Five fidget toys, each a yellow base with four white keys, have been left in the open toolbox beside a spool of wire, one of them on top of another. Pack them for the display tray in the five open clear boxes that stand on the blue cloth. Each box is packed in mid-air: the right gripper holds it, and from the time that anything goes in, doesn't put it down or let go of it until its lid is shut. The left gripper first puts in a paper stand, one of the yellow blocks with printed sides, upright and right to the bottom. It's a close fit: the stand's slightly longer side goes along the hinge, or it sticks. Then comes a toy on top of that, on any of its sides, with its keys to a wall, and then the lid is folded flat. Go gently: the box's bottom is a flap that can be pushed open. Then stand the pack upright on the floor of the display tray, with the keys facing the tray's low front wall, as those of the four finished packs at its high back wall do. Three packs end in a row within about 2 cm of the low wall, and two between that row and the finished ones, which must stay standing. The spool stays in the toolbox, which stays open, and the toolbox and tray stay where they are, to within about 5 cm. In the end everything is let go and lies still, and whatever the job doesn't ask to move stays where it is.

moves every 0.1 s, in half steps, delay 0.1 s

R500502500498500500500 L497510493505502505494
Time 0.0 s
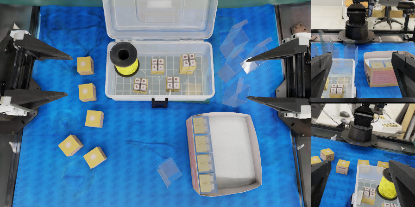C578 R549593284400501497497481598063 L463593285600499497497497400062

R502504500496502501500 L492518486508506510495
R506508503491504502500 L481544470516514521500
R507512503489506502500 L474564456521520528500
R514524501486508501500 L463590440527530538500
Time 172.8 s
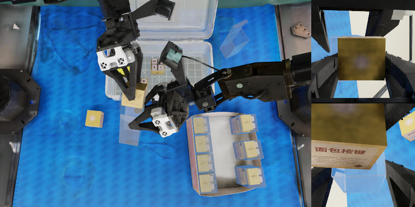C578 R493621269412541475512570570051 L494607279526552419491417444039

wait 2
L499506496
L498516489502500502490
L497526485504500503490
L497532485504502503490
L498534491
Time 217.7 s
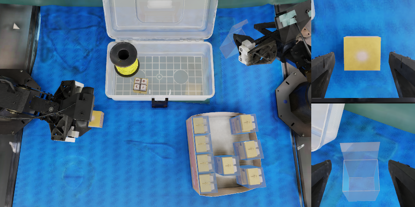C578 R568636333463554575590500544062 L458653274539592497492500400056

R502520500500498498500 L496522501
R506536499 L492532500
R508554500 L494542501
R508562500 L494546499
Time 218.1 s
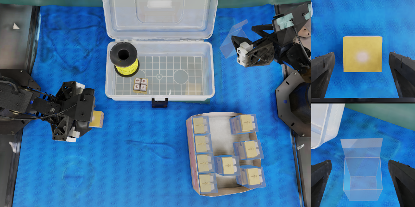C578 R567640333462554575589502545062 L458657274539592497491500400056

R508564500501496494500 L496542499
R510560500503498494500 L496534499
R512548502503498494500 L496524499
R510540502503498494500 L494516499
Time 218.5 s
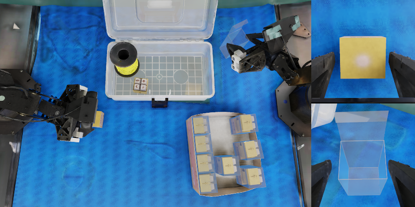C578 R567650333461555574589501545062 L458663274539592497492500400056

R510528502 L494508499502500502492
R512518502 L494504499502500502492
R512510502500502498492 L496504497500500502484
R512506502500502498492 L496504497500500502484
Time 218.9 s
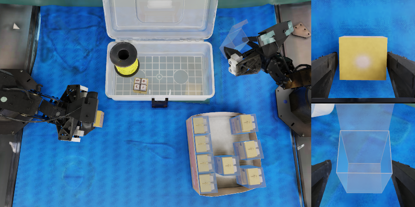C578 R567654333461555574588500547060 L458664275539592497492501400044

R514502503500502498484 L496504497500500502484
R514502503500502498484 L496502497500500502484
R514502503500502498484 L496502497500500500492
R512502502500502498492 L498502498500502500492
